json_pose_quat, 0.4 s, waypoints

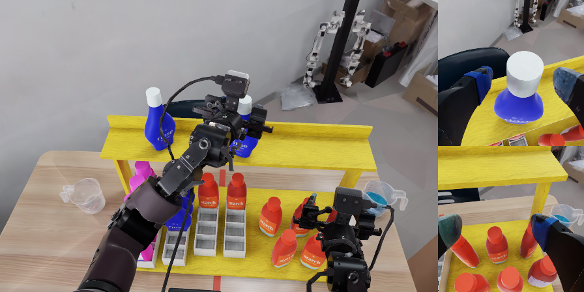R 319 -247 318, 95 -11 -29, -12 -99 1, 67. L 468 -50 446, 89 -30 -34, -32 -95 0, 59. Camera -79 -25 940, 65 4 -76, 5 -100 0
{"right": {"position": [0.319, -0.247, 0.318], "rotation": [0.037, 0.803, -0.045, 0.593], "gripper": 0.067}, "left": {"position": [0.468, -0.050, 0.446], "rotation": [0.092, 0.809, -0.135, 0.565], "gripper": 0.059}}

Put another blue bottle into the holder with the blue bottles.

{"left": {"position": [0.468, -0.051, 0.446], "rotation": [0.093, 0.808, -0.136, 0.566], "gripper": 0.055}}
